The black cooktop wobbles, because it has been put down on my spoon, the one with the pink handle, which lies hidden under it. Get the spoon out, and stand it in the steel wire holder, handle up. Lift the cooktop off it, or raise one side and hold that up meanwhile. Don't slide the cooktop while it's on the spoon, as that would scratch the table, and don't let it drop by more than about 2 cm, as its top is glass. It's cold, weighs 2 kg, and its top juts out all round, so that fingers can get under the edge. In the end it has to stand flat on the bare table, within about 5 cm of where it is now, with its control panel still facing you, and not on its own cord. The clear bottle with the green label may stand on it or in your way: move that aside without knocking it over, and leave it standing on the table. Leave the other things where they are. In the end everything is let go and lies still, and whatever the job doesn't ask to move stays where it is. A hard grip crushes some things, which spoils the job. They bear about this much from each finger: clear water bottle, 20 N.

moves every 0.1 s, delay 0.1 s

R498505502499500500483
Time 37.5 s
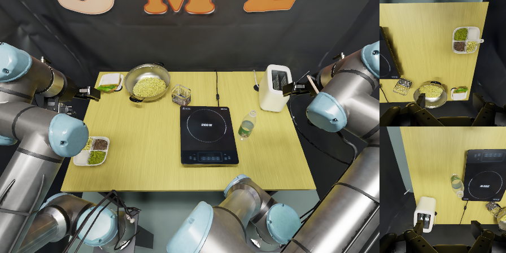C557 R591631369499587550400500498087 L410635365500588547400500501087

R496510504499500500483
R490525509497500500483
R484539513496500500490
R476558520493500500500
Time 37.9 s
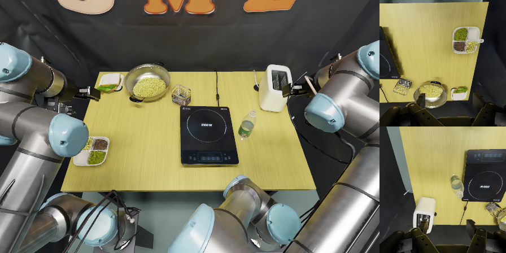C557 R590634370499587549400500498072 L410635365500588547400500501087

R469573525492500500500
R464585529490500500500
R461592531490500500500
R463587529490500500500
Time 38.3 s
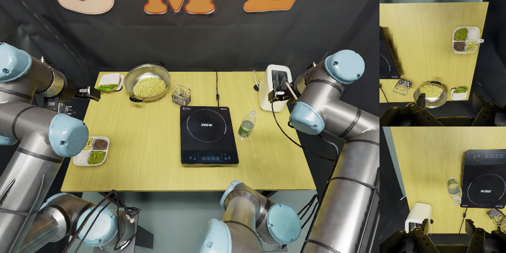C557 R584649376499590543400500498070 L410635365500588547400500501087

R466580527491500500500
R473563520493500500500
R479548515494500500500
R486531509496500500500
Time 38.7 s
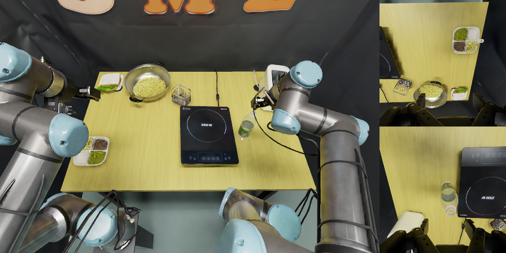C557 R575670383499593536400500498070 L410635365500588547400500501087

R492519505
R496510503
R498505501
R499503501
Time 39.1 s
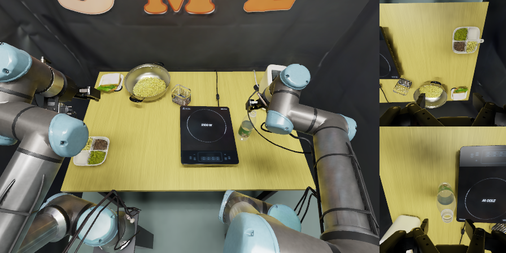C557 R573674384499594534400500498070 L410635365500588547400500501087

hold
hold
hold
hold
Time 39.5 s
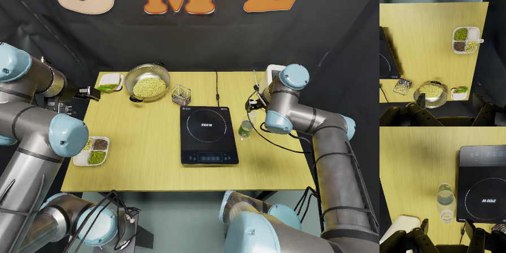C557 R573675384499594534400500498070 L410635365500588547400500501087

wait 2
R500504502500500500485
R499509503501500500485
R498519507501500500485
R497526509
